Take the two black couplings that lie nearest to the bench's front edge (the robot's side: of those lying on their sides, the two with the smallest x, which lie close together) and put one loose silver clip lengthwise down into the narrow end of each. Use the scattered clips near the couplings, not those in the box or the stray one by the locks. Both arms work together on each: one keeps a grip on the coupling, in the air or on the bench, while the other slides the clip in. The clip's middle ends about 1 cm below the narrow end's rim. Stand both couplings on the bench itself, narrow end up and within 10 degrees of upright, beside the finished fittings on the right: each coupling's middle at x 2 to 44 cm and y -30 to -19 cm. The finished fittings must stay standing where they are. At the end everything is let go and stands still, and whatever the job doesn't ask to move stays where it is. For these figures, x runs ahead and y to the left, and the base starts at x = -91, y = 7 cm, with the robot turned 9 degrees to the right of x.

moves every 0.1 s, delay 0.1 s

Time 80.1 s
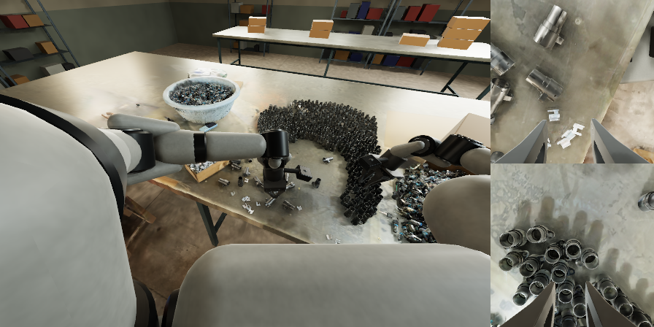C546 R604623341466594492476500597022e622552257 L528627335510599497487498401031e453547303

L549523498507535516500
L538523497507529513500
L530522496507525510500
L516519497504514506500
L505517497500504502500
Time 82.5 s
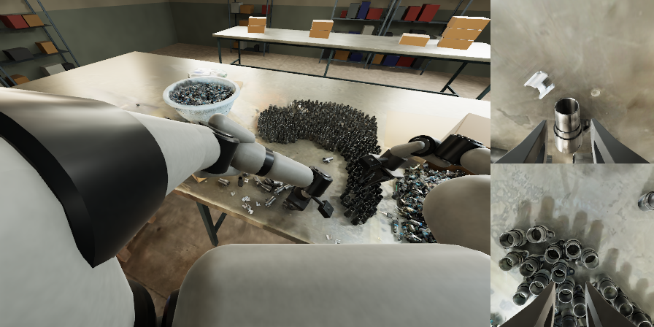C546 R604623341466594492476500597022e622552257 L545648335486599510440499420031e485549306

L500505501
L498507501
L498506501
L499506501
L500503500
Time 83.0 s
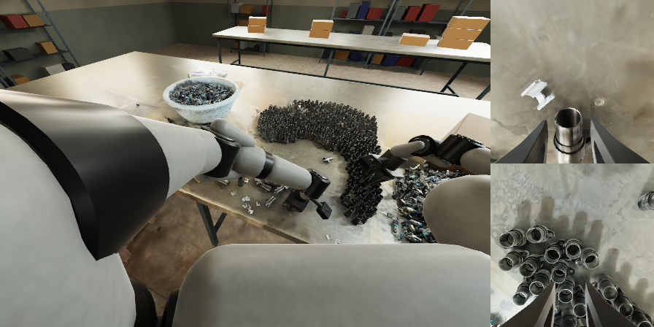C546 R604623341466594492476500597022e622552257 L544651336486599510439499420031e485551306

hold
hold
hold
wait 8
R500499500500500500507 L500499501500500500469
R500499500500500500507 L500499501500500500469
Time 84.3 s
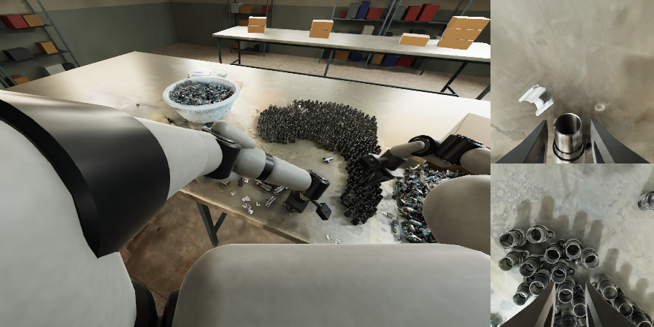C546 R604623341466594492476500597025e622553257 L545651336486599510439499420018e485551306

L500499500500500500483
L500499500500500500483
L500499500500500500483
hold
R489499509501495497500 L498486500495496493490
R479500518502490493500 L496473501490491486490
R456499519504484491500 L479463513487485479490
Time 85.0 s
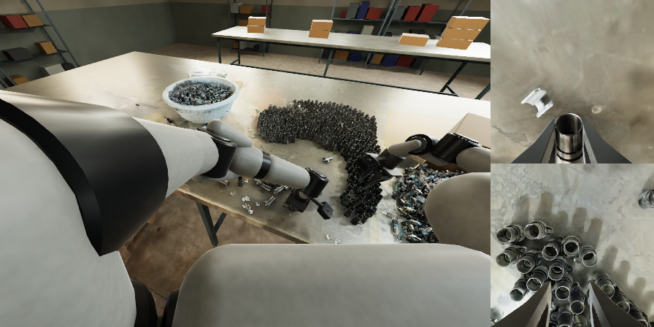C546 R603623343471595491471500596028e621554259 L546648334493600504441499419018e480551306

R442497516506480489500e490505520 L462463523486481475490
R435497508507478490500e492499518 L446471529486478473490
R441496505508479490500 L443479529487478472490
R441497502509478492500 L442490525488479470490
R439501496508477493500 L445493522490480469490
